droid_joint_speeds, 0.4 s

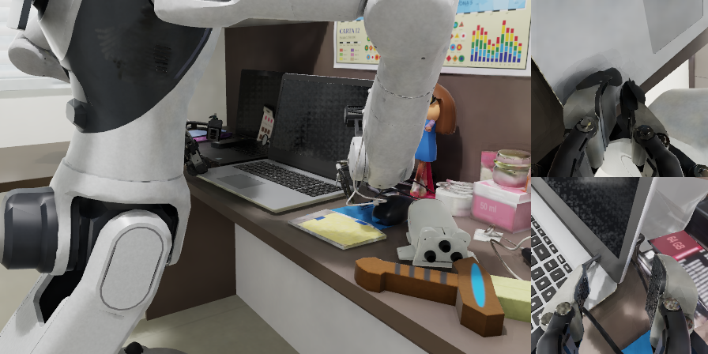R joints 5 -37 -50 -100 -16 1 -32, 437 -118 71, 55 78 -29, 82 -57 1, 49. L joints 135 -41 -99 -124 9 -13 -45, 186 203 28, 23 -71 -66, -21 -70 68, 0. Camera -280 -885 337, 50 82 -27, 86 -52 0

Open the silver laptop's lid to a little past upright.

[-0.08, -0.16, 0.07, 0.11, 0.09, 0.03, 0.01, 0.58, 0.00, 0.00, 0.00, 0.00, 0.00, 0.00, 0.00, 1.00]
